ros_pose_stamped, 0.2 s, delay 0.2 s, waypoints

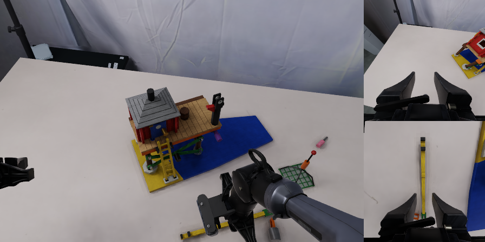R 228 -135 57, 4 4 -100, 91 42 5, 35. L 210 347 215, 70 12 -70, 16 -99 0, 45. Camera -16 -55 734, 60 10 -79, 16 -99 0
right_pose: {position: {x: 0.2281, y: -0.1354, z: 0.0574}, orientation: {x: 0.539, y: 0.842, z: 0.027, w: 0.005}}
right_gripper: {position: 0.0354}
left_pose: {position: {x: 0.2100, y: 0.3473, z: 0.2151}, orientation: {x: -0.920, y: -0.074, z: -0.383, w: 0.032}}
left_gripper: {position: 0.0450}

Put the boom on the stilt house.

right_pose: {position: {x: 0.2260, y: -0.1383, z: 0.0527}, orientation: {x: 0.536, y: 0.844, z: 0.014, w: 0.002}}
right_gripper: {position: 0.0340}
left_pose: {position: {x: 0.2098, y: 0.3470, z: 0.2153}, orientation: {x: -0.920, y: -0.074, z: -0.383, w: 0.032}}
left_gripper: {position: 0.0458}
